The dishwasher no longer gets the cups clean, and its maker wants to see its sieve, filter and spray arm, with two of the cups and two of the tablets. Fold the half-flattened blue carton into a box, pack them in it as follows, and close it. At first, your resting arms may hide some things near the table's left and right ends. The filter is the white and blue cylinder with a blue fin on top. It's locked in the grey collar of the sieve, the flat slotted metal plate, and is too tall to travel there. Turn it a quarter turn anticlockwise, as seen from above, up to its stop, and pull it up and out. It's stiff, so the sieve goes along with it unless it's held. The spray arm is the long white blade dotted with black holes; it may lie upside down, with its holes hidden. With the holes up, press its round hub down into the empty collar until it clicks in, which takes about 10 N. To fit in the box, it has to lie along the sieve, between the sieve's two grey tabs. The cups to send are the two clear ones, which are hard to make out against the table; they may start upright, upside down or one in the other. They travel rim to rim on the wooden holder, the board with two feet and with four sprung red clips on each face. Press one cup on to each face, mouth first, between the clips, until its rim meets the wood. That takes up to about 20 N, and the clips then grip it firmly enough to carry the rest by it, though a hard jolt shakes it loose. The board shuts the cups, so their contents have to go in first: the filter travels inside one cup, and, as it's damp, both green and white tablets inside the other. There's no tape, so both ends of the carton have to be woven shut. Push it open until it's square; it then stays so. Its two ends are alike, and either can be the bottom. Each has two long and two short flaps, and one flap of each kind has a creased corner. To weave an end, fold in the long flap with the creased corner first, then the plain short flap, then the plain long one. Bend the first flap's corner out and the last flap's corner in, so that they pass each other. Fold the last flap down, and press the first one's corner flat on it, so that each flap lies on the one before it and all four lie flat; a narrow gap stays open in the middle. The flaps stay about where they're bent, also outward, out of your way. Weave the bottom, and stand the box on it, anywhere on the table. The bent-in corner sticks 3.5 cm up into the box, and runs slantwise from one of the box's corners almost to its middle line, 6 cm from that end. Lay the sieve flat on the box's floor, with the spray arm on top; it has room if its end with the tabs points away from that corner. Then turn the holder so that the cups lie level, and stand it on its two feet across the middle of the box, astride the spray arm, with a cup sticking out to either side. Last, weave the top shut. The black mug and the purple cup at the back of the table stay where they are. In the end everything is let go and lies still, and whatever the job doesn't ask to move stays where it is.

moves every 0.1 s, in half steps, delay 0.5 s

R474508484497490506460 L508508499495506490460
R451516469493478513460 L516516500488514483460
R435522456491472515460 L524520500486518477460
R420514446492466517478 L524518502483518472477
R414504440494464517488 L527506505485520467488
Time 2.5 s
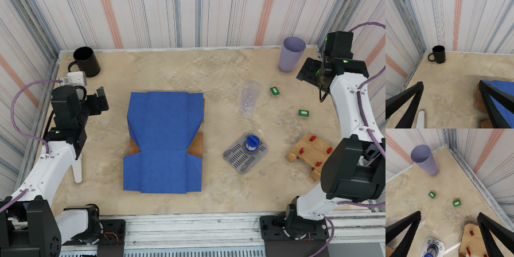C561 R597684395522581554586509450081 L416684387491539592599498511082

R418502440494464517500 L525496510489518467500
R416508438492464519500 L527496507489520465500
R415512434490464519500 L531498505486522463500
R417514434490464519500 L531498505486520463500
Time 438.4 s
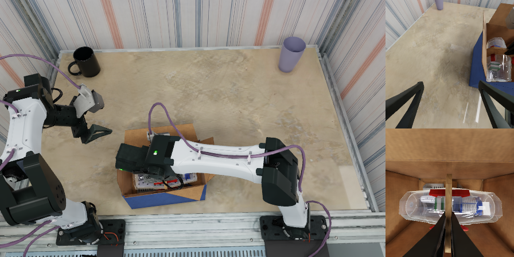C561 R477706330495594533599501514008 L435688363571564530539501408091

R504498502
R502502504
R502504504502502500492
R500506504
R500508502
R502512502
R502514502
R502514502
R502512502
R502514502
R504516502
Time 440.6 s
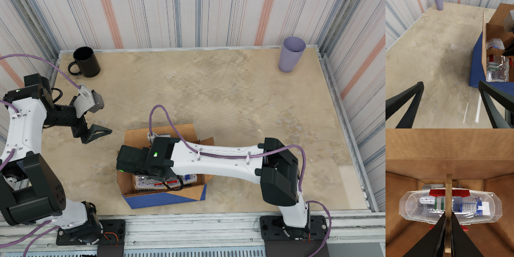C561 R477707330494594534599501514008 L435688363571564530539501408091

R500508500
R500508500
R500508500498498498519
R500508500498498498518
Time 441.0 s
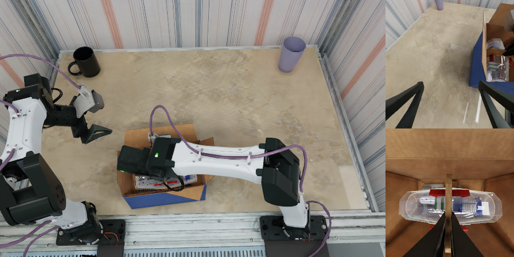C561 R477707330494594534599502514009 L435688363571564530539501408091

R502508500498498498514
R508506497497500494500
R510506497497500494500
R508506497497500494500
R508506497
R508506497
R514488495495500492500
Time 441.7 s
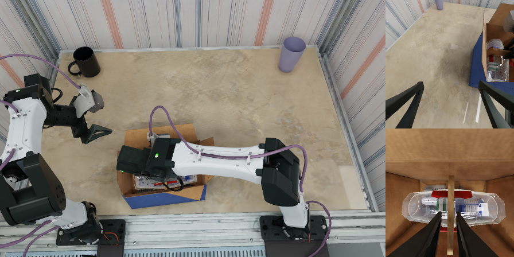C561 R476708330492593535599503514025 L435688363571564530539501408091

R520472494495500490500
R519448492495500492500
R509428493
R503412494498498504500
R503408494499498506500
R503408494499498508500
R501406494499498510500
R497408494499500512500
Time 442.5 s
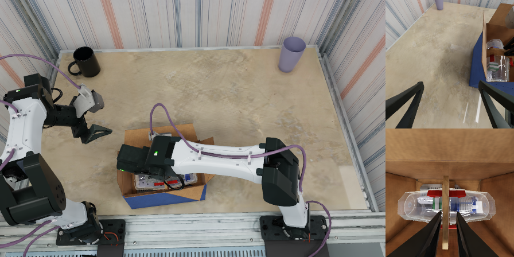C561 R478703330496594534599499513025 L435688363571564530539501408091

R496412496501500514500
R498442496499500508500
R501470494
R503488494
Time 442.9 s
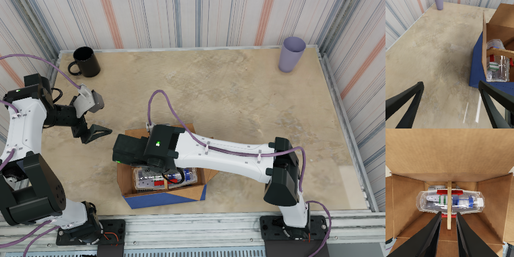C561 R477689330491593535599504514025 L435688363571564530539501408091

R501492494
R497486494
R496484496
R496486496499500506500
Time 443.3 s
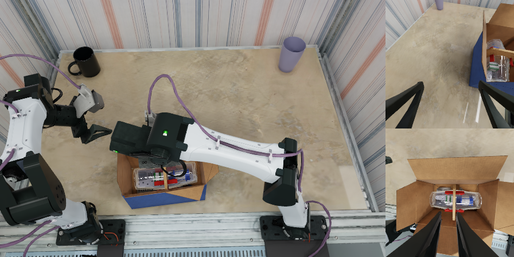C561 R476681330487592536599509514025 L435688363571564530539501408091

R495490494
R497496494
R498496496
R498496496
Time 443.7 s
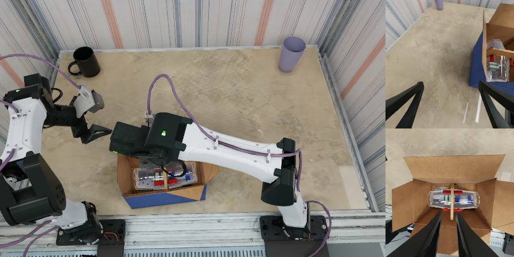C561 R477681330488593536599507514025 L435688363571564530539501408091

R500496498
R500498498
hold
hold
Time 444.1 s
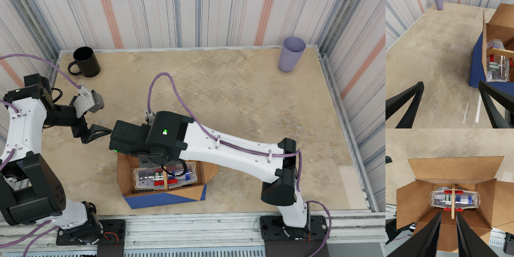C561 R476680330487593535599508514025 L435688363571564530539501408091

R516498476495498511475
R532500453492498519475
R552498439488498521491
R552484435489498527500
R544484439491498527500
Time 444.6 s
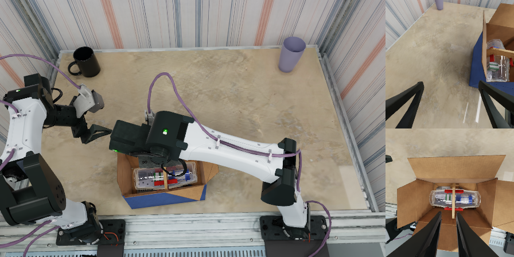C561 R476680330487593535599508514025 L435688363571564530539501408091

R549498443490500521500
R551506443490500517500
R551508443490500517500
R549506447490500517500
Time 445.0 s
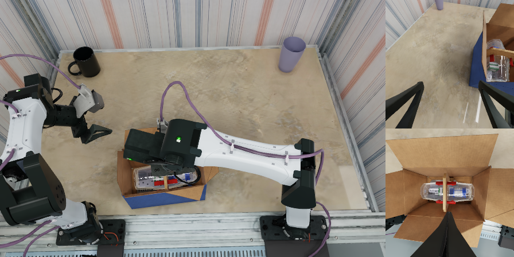C561 R486682322485594530598511514000 L435688363571564530539501408091

R544504455491502515500
R536504462493502513500
R518504476495502511500
R508510483497502508500
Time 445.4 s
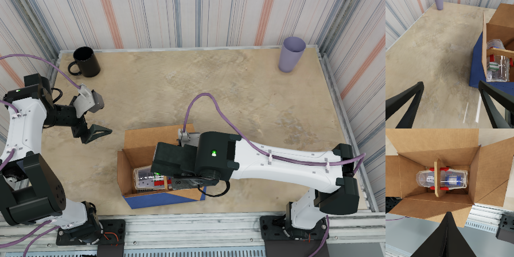C561 R496683313479595525597518515000 L435688363571564530539501408091

R501514490497502508500
R495522492499500510500
R489520495499500510500
R486514497499500512500
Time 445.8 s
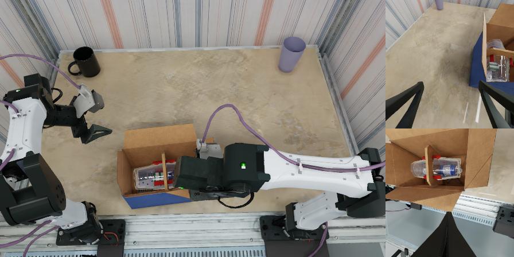C561 R504683307475594522596522514000 L435688363571564530539501408091

R486512497499500510500
R490514499499500508500
R494516501
R494518501500500504500
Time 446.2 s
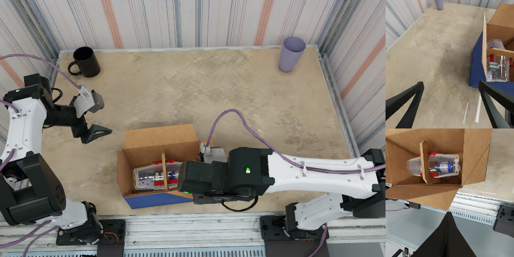C561 R505686307475594521596523513000 L435688363571564530539501408091

R494518503
R494512501
R494508501
R494504501
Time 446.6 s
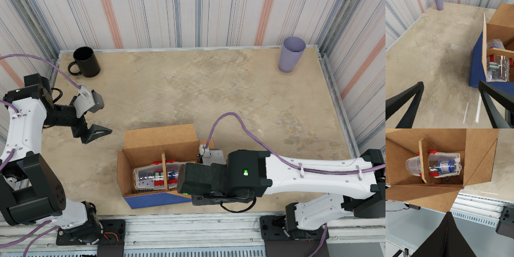C561 R504688307474594521596524513000 L435688363571564530539501408091

R496504500
R496504500
R496504500
hold
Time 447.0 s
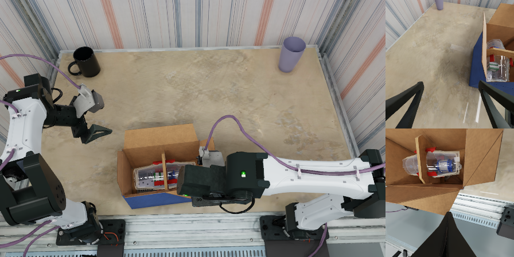C561 R504690307474594521596523513000 L435688363571564530539501408091

hold
hold
hold
hold
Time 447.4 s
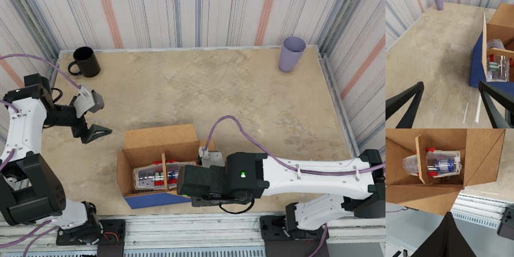C561 R504690307474594521596524513000 L435688363571564530539501408091

hold
hold
R490510497500498502500
R475520494500498504500
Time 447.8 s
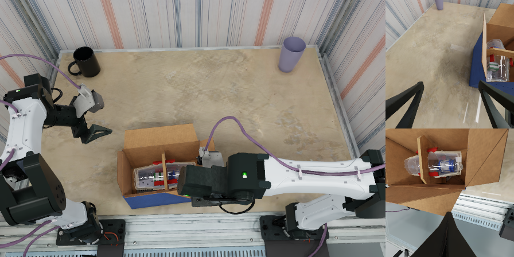C561 R503690307472594521596526513000 L435688363571564530539501408091

R469534491
R467540489
R465548491
R464552500500502502500
R476540502500502498500
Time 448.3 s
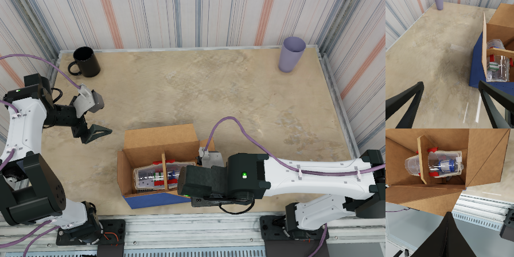C561 R503691307471593521596527513000 L435688363571564530539501408091

R490528503500502496500
R502506500499502492500
R512496495499502490500
R501486492499502490500
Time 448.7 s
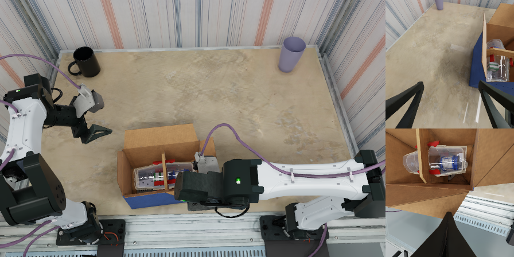C561 R499697306470593520595528514000 L435688363571564530539501408091

R487474491499502492500
R462456486501502492500
R450448483501502490500
R440450482501502488500
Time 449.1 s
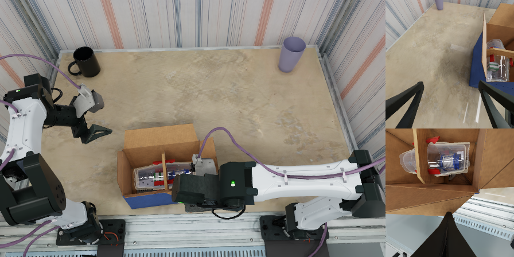C561 R499698306470593520595528514000 L435688363571564530539501408091

R440456484503504488500
R459474488503504488500
R456488486503504490500
R451496489505504489500
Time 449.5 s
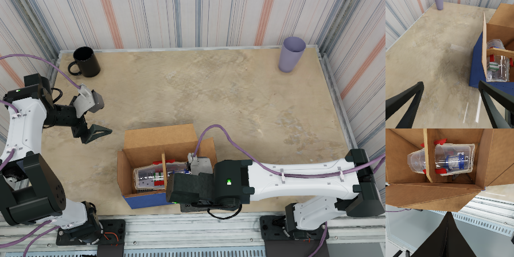C561 R493692303469593520595528515000 L435688363571564530539501408091

R443496488505504491500
R447504491503504494500
R459510496503504494500
R478510500503504494500
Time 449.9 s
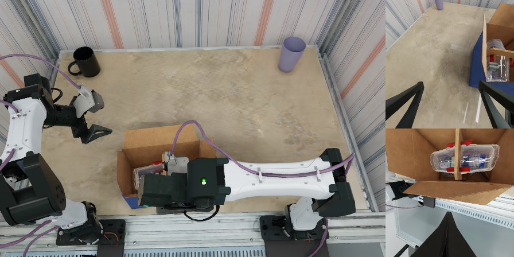C561 R482685300469593519595528515000 L435688363571564530539501408091

R478516502504504496500
R480520502504504496500
R478522502
R480524504504504498500
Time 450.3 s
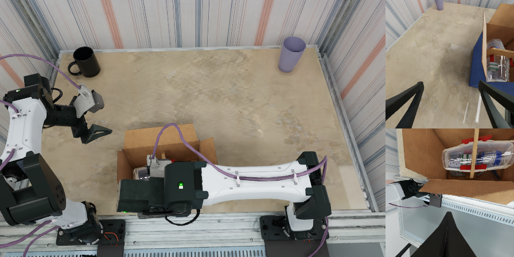C561 R472684298469593518595529515000 L435688363571564530539501408091

R482524506
R485524508504502498500
R489532509506502495500
R491534509505502493500
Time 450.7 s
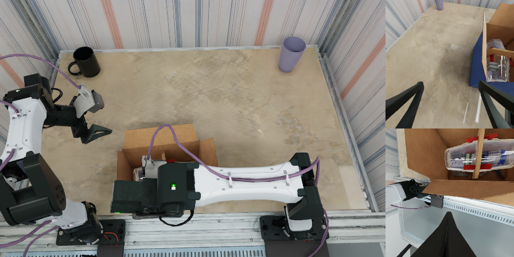C561 R470686298470594518595528514000 L435688363571564530539501408091

R493534509505502493500
R493528509505502493500
R493524509505502493500
R493522509505502493500
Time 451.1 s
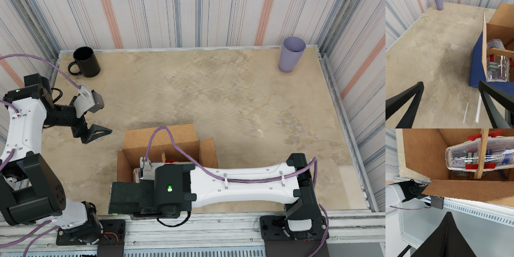C561 R469687298469593518595529514000 L435688363571564530539501408091

R493522509505502493500
R493522507505502493500
R495518507504502496500
R496508504
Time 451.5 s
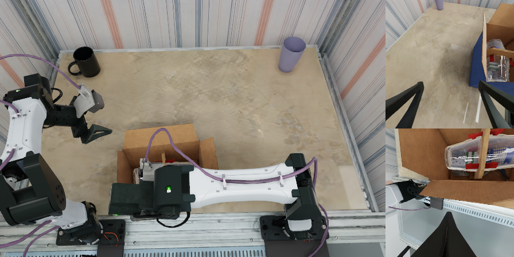C561 R469688298469593518595529514000 L435688363571564530539501408091

R498498504
hold
hold
hold
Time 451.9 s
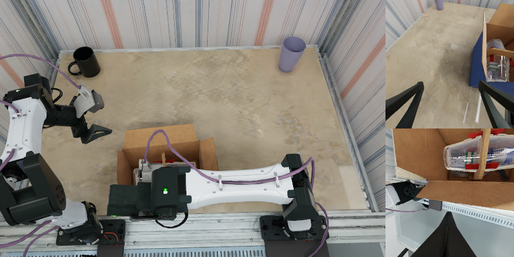C561 R468691299472594520596526514000 L435688363571564530539501408091

hold
R497500512
R493502527
R494498545
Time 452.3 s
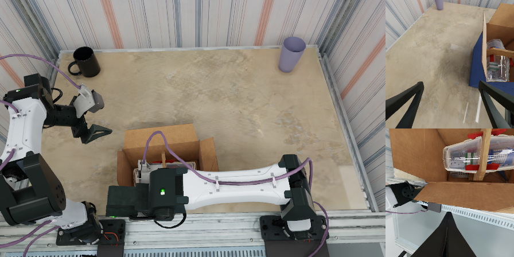C561 R468691299472594521596526514000 L435688363571564530539501408091

R497496555
R492496559
R486498562496494500500
R480504560496494502500
R476512559496494504500
R475522549499494506500
R474530545499494508500
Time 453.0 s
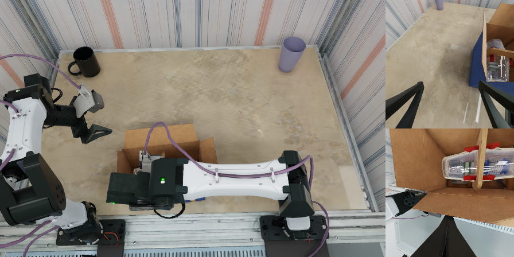C561 R468691307472593522596526512000 L435688363571564530539501408091

R479544534499494506500
R484556526498494502500
R495546513498494498500
R502532504496496496500
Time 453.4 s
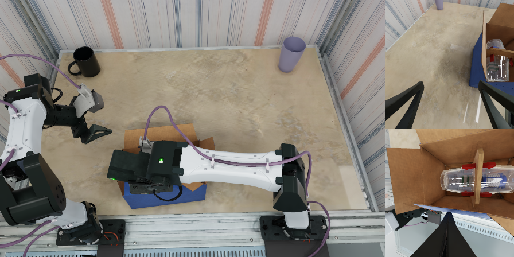C561 R466692317472593522596526511000 L435688363571564530539501408091

R504522500496496496500
R504520500495496494500
R512504497493496493500
R520490496493496489500
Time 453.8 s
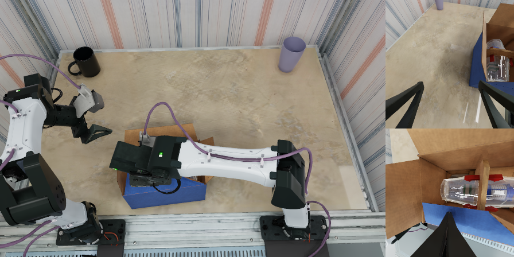C561 R465698322470593523595528513000 L435688363571564530539501408091

R512472497493496493500
R500454496492496497500
R478438496490496505500
R461434496487496511500
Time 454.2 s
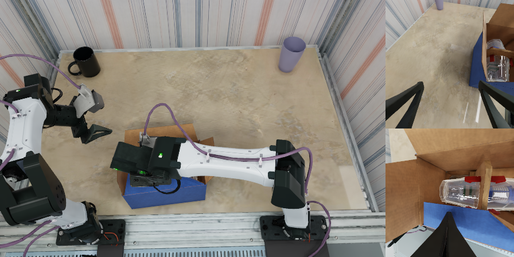C561 R465698322470593523595527513000 L435688363571564530539501408091

R445438497486494517500
R438446498484494520500
R434464499484494522500
R438480498486494521500
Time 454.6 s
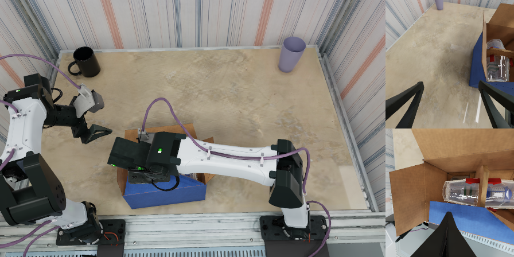C561 R461689323467592523594531513000 L435688363571564530539501408091

R445490497488494519500
R453488497490494517500
R454490501492496519500
R458496502494496517500
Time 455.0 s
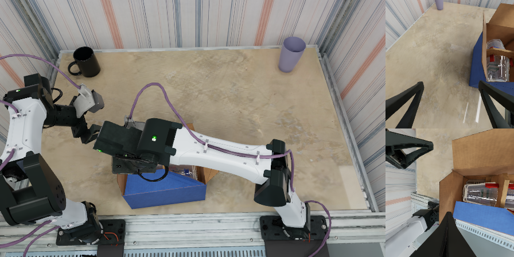C561 R451680324456587520590542513000 L435688363571564530539501408091

R464498502493498513500
R470510501493498509500
R474514501493498507500
R476510500495496507500
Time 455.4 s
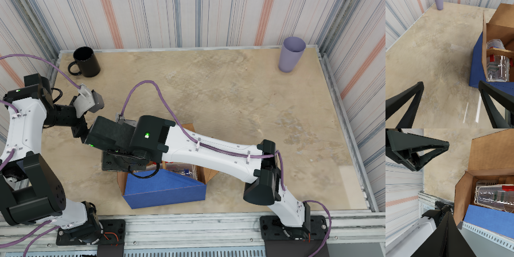C561 R446681324452586518588546513000 L435688363571564530539501408091

R478512500494498505500
R480520500494498503500
R480522502492498503500
R482512502494498505500
